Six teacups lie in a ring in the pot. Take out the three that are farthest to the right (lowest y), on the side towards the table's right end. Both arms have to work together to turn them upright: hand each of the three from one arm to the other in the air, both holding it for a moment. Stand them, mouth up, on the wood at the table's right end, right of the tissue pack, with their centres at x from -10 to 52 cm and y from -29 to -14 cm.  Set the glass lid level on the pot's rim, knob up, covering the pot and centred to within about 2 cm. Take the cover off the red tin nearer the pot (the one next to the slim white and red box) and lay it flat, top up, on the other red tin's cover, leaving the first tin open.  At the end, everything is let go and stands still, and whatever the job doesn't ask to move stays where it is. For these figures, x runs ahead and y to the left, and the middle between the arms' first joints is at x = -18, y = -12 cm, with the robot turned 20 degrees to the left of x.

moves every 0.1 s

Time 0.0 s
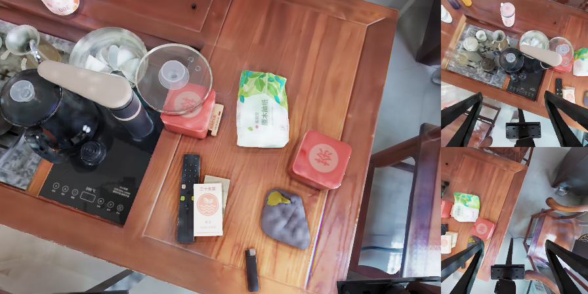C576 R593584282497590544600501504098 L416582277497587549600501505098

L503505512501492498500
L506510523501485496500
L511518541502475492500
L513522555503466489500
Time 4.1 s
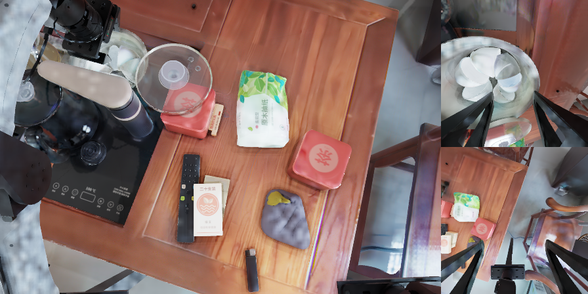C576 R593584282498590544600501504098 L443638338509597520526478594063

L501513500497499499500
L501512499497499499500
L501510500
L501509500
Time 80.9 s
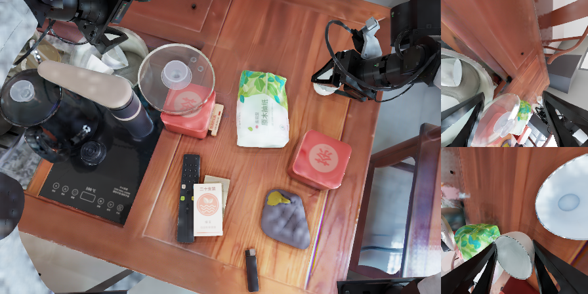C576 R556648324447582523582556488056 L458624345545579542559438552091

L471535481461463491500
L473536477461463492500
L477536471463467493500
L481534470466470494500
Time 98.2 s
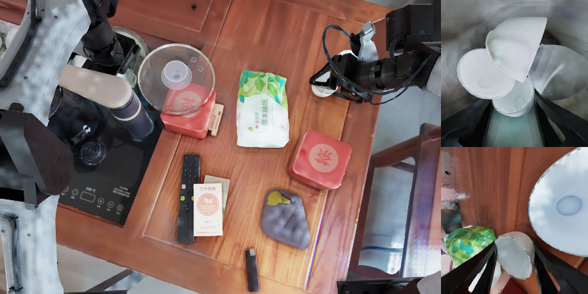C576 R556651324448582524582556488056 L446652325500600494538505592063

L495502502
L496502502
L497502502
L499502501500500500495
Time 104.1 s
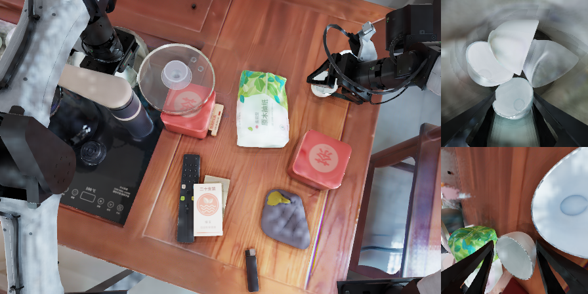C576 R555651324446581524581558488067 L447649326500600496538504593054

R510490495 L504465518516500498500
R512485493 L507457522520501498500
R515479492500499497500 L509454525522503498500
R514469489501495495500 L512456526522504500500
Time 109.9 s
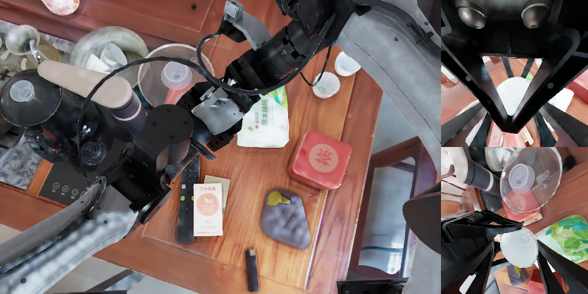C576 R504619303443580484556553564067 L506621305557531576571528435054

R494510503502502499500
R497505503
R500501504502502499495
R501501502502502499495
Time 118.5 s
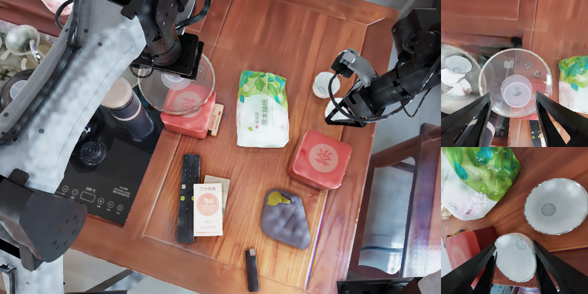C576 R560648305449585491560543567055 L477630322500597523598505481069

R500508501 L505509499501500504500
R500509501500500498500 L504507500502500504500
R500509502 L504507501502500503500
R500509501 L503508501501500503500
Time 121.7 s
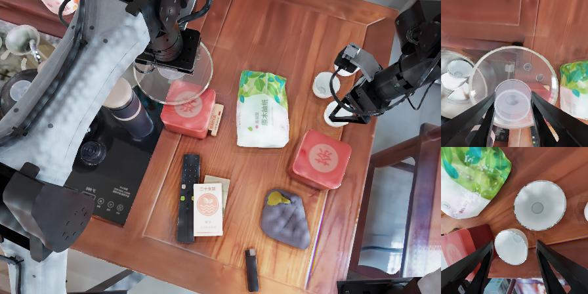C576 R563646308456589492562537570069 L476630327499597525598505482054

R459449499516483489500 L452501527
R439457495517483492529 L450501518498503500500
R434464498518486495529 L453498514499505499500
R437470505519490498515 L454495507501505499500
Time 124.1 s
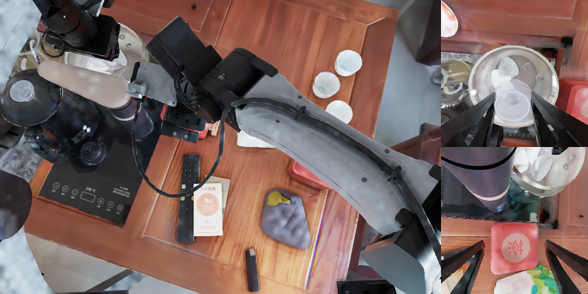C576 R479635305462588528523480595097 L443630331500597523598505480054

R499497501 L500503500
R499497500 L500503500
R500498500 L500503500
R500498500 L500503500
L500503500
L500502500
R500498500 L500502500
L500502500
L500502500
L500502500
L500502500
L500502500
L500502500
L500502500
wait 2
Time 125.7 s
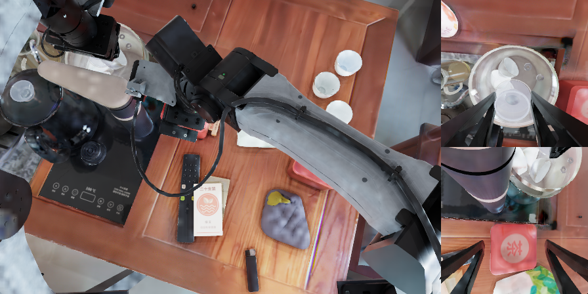C576 R479634306461588528523479595097 L443630331500597523598505480054

hold
hold
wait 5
R502502499 L500500499
R503505499500501500500 L500501499
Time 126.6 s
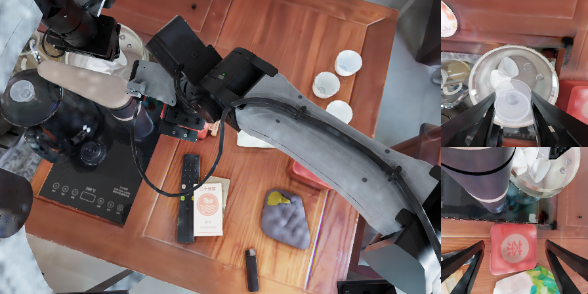C576 R479634306461588528523479595097 L443631331500597523598505480054

R504506499 L501502499
R504509498 L500502499
R503509498 L500503499
R503508498 L501503499
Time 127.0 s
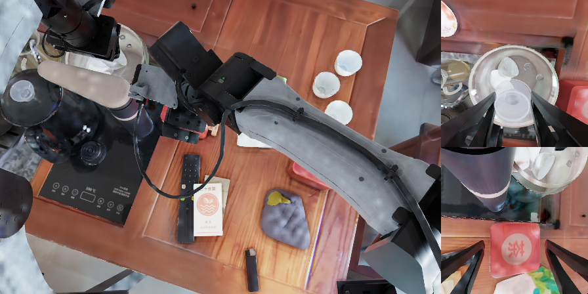C576 R479637305462588528523480595097 L443631331500597523598505480054

R502507499 L501504499
R502507499 L501504498
R501507500 L501504498
R502506502 L501504498
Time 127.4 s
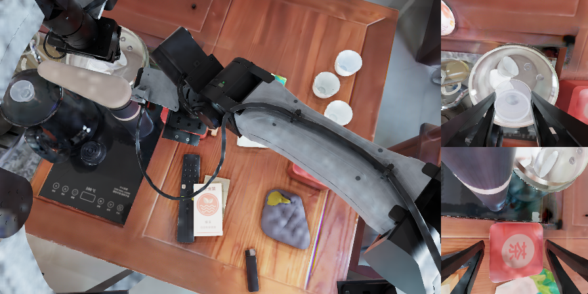C576 R479639305462588528523480595097 L443632330500598522598504480054

R503504505 L501502499
R504505506497501501500 L501502499
R505507507494501502500 L501501499
R504510506490501503500 L501502499
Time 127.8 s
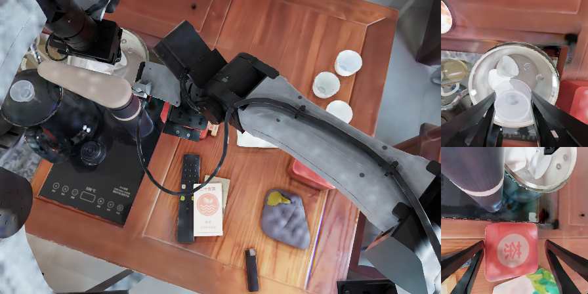C576 R480637308460587529525480595097 L443634330500598521598504480054

R503517502485500503500 L501501499
R502527497480499502500 L501501500
R503533493477499501500 L501501500
R504532490481499500500 L501503499
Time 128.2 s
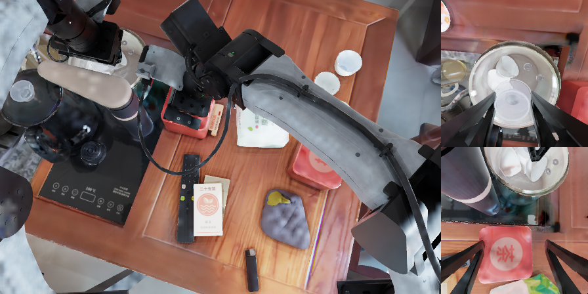C576 R479637311456587520525491596097 L443634330500598521598504480054

R500500500500500500500 L500500500500500500500
R500500500500500500500
hold
hold
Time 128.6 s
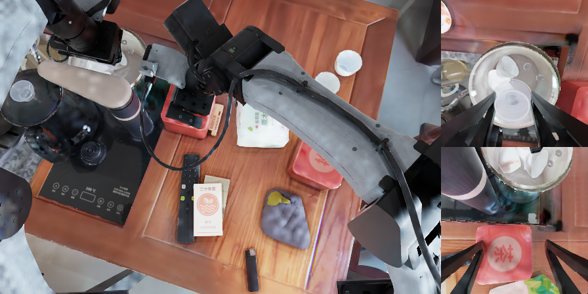C576 R480638312456588519525492596097 L443634330500598522598504480054

R500503497498500500500
R500506496496500500500
R500508494495500500500
R500510492494499500500
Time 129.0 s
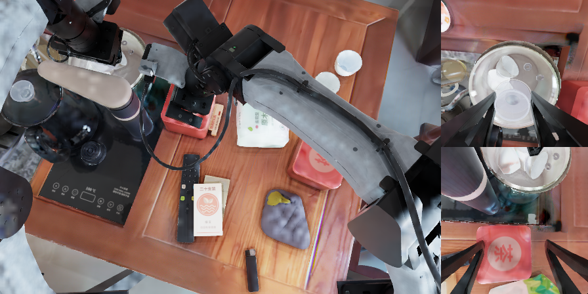C576 R480638312456588519525492596097 L443634330500598521598504480054

R501515490492499500500
R501517489491499500500
R501519488490499499500
R502522488490500499500
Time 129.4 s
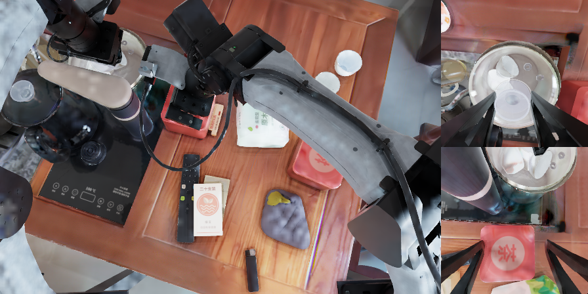C576 R480638310455588516524495597097 L443634330500598521598504480054

R502522489491500499500
R502522491492500498500
R503522492492501498500
R503522492492501498500
R503522493492501498500
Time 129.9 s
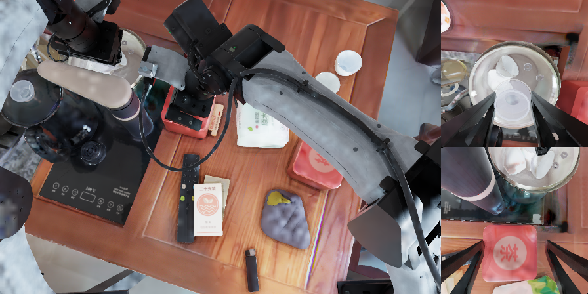C576 R479638309455588514524497597097 L443634330500598521598504480054

R503522493493501498500
R503520494494500498500
R503515495495500498500
R504514496496500497500
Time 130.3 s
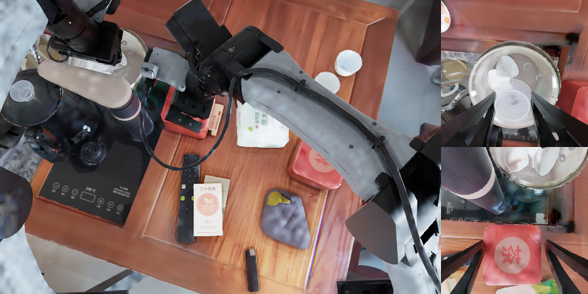C576 R479640309454588511525501597097 L443634330500598521598504480054

R503513496497500497500
R500500500500500500500
R500500500
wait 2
R500498499 L501500501
R500495498
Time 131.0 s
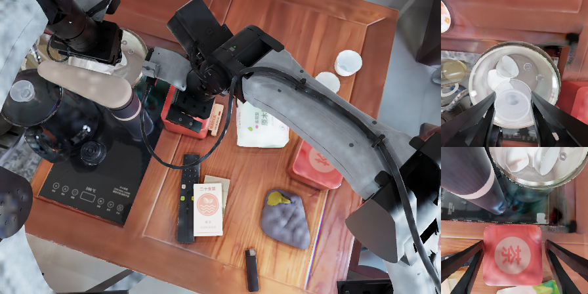C576 R479640309453588510525502597097 L443634330500598522598504480054

R501493497 L502500501
R501491496506500497500 L502501501
R502490494510500495500 L503502501
R502489492514500494500 L503503501
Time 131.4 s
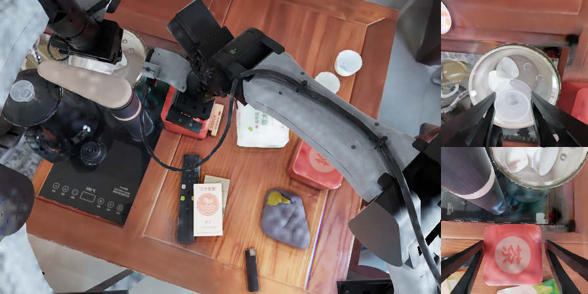C576 R479639308453588513526499597097 L443634331500598522598504480054

R502488491516500492500 L502503500
R502491492516499491500 L501504500
R503493496516500492500 L502504500
R502492501514499495500 L501505500
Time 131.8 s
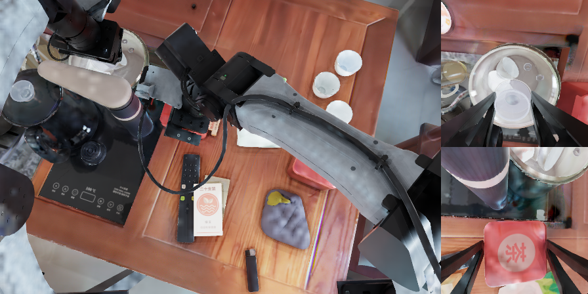C576 R480642305461589523525486596097 L443634331500598522598504480054

R501490503510500499500 L501505500
R501490503507500500500 L501506500
R501490505505500500500 L501506500
R502490506504499500500 L501506500
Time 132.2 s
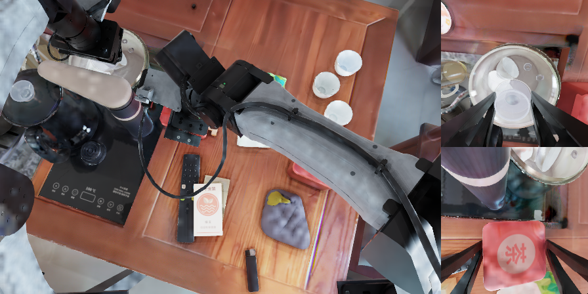C576 R480642305462589527525482595097 L443634331500598522598504480054

R503490508504499500500 L501505500
R503490509504499500500 L501505500
R502490508503499500500 L501505500
R502490508503500500500 L501505500
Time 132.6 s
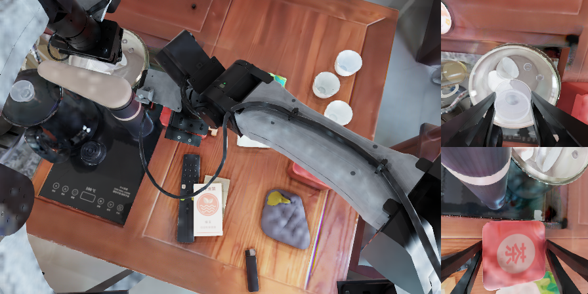C576 R480642305462589526524482595097 L443634331500598522598504480054

R501490508503500500500 L501505500
R501490508503500501500 L501505500
R501490508503500501500 L501505500
R501490508503500501500 L501505500
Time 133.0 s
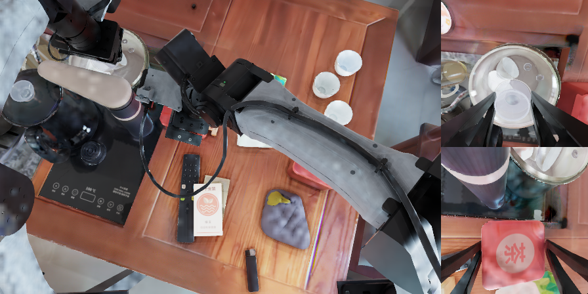C576 R481642306462589526524482595097 L443634331500598522598505480054

R500490507503500501500 L501505500
R498490506503500501500 L501505500
R497490504503499501500 L501505500
R497492502503499501500 L501505500
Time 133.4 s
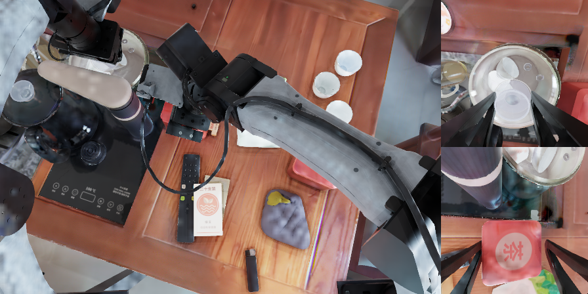C576 R481641307462588527524481595097 L443634331500598522598505480054

R498496501 L501505500
R499497500 L501505500
R498497500 L501505500
R498497500 L501505500
R498497500 L501505500
R499497500 L501505500
R499497500 L501505500
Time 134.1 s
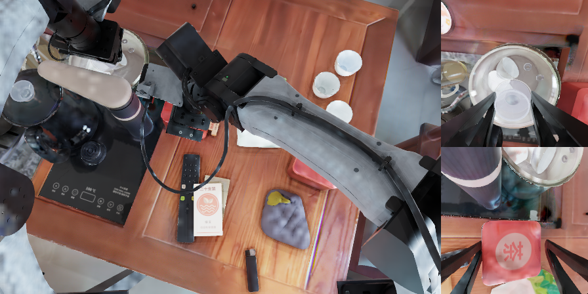C576 R481640308462588528523480595097 L443634331500598522598505480054

R499497500 L501505500
R500498500 L501505500
L501505500
R500498499 L501505500
L501505500
L501505500
L501505500
L501505500
R501498500 L501505500
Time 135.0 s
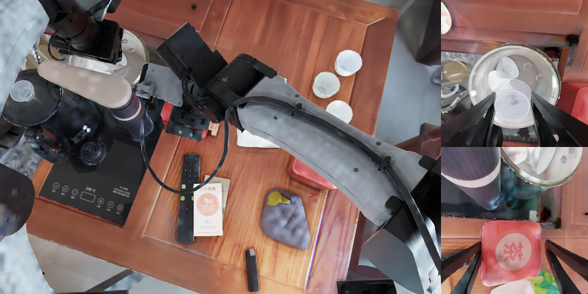C576 R481640308462588529523479595097 L443634331500598522598505480054

R501497500 L501505500
R500497500 L501505500
R500500500496501502500 L501505500
R500503501492501503500 L501505500
R499505501488501504500 L501505500
R499508502485501504500 L501505500
R500517501482501503500 L501505500
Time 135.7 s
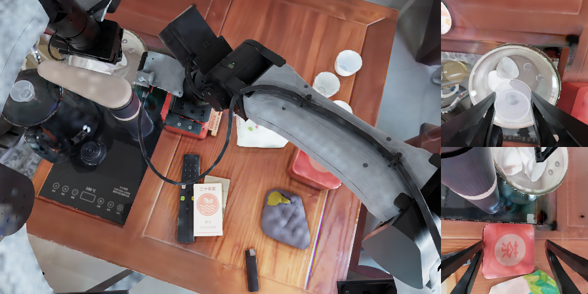C576 R480636310457587525524484596097 L443634331500598522598505480054

R502529496479501501500 L501505500
R503531491482500499500 L501505500
R503526490486500499500 L501505500
R501520491490500499500 L501505500
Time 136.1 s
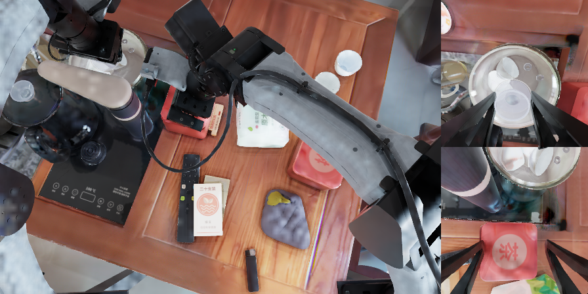C576 R481639310456588517525494597097 L443634331500598522598505480054

R500518493492501499500 L501505500
R500517495492501499500 L501505500
R500517495493501499500 L501505500
R500516496494501499500 L501505500
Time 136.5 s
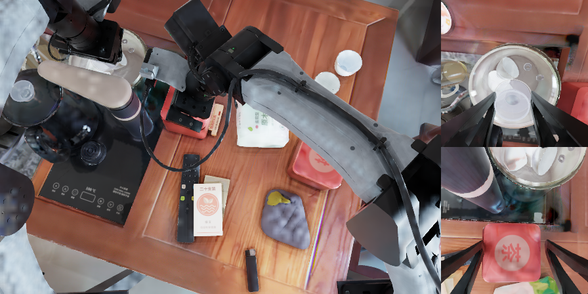C576 R480639309455588513525498597097 L443634331500598522598505480054

R502515497495501498500 L501505500
R503515497496500497500 L501505500
R503514497498500497500 L501505500
R500500500500500500500 L501505500
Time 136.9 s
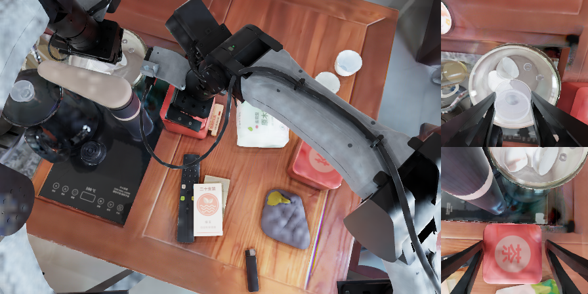C576 R479640309454588511526501597097 L443634331500598522598505480054

L501505500
L501505500
L501505500
R501498498501501497500 L501505500
R501496496501501495500 L501505500
R502495496502502494500 L501505500
R502494495504501494500 L501505500
R501494493505501494500 L501505500
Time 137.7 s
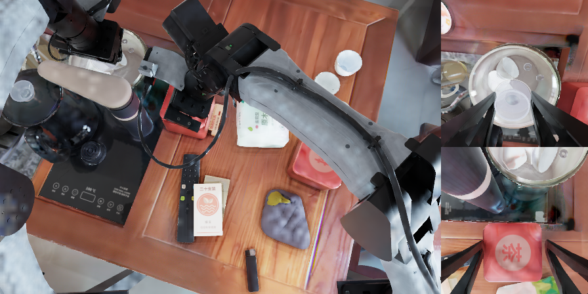C576 R480640309457589512527500596097 L443634331500598522598505480054

R501495493507500493500 L501505500
R501497492508500492500 L501505500
R502500492507500494500 L501505500
R503504493505500495500 L501505500
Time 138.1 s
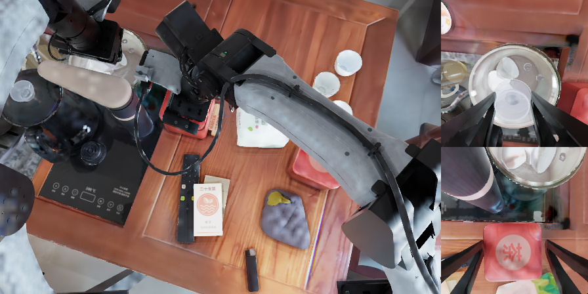C576 R479639309460590517528494596097 L443634331500598522598505480054

R503504494503500496500 L501505500
R503505496502499496500 L501505500
R504506497501499496500 L501505500
R505506500501499496500 L501505500
R505506502501499496500 L501505500
R505506502501499496500 L501505500
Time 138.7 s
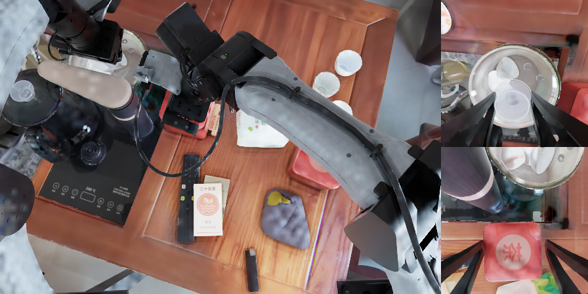C576 R479639309460590518528494596097 L443634331500598522598505480054

R505507502501499496500 L501505500
R504510501501499496500 L501505500
R504512501501499496500 L501505500
R504513501500499497500 L501505500
R504515501499499498500 L501505500
R504515500497499499500 L501505500
R504515500496499500500 L501505500
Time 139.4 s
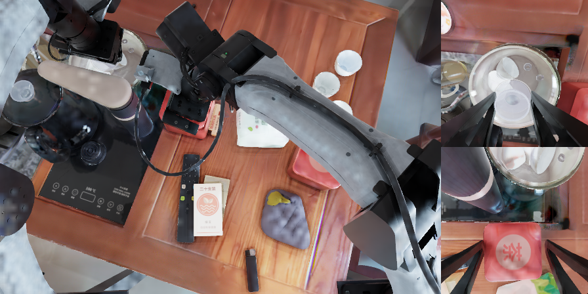C576 R479639309459590517528495596097 L443634331500598522598505480054

R504516500496499500500 L501505500
R504515499496499500500 L501505500
R503515498496499500500 L501505500
R504515498496499500500 L501505500
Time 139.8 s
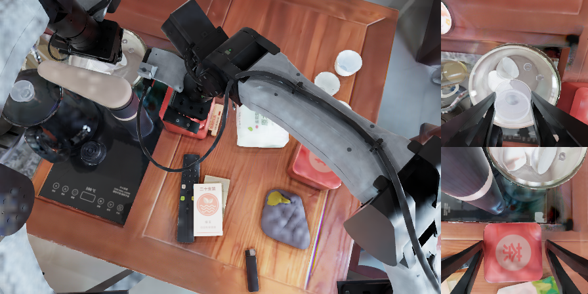C576 R479639309456589513528499596097 L443634331500598522598505480054

R504514498497499499500 L501505500
R504514498498499498500 L501505500
R504513498498500497500 L501505500
R504513498498500497500 L501505500
